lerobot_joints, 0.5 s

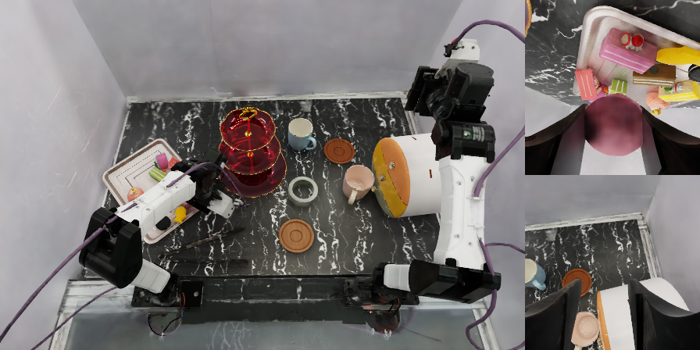R joints -8 76 97 -39 -2 0, 379 -360 408, 94 -13 -32, -14 -99 0, 48. L joints -27 85 58 -52 -18 91, 294 244 104, 31 19 -93, -86 48 -19, 46. Camera -161 9 965, 50 2 -86, -1 -100 -3
{"right_j1.pos": -8.3, "right_j2.pos": 76.3, "right_j3.pos": 96.7, "right_j4.pos": -39.4, "right_j5.pos": -1.5, "right_j6.pos": 0.0, "right_grip.pos": 51, "left_j1.pos": -27.4, "left_j2.pos": 85.4, "left_j3.pos": 58.4, "left_j4.pos": -52.1, "left_j5.pos": -17.6, "left_j6.pos": 91.1, "left_grip.pos": 48}

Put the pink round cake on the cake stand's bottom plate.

{"right_j1.pos": -8.3, "right_j2.pos": 76.3, "right_j3.pos": 96.7, "right_j4.pos": -39.4, "right_j5.pos": -1.5, "right_j6.pos": 0.0, "right_grip.pos": 51, "left_j1.pos": -59.5, "left_j2.pos": 98.8, "left_j3.pos": 70.5, "left_j4.pos": -55.6, "left_j5.pos": -31.0, "left_j6.pos": 82.8, "left_grip.pos": 0}
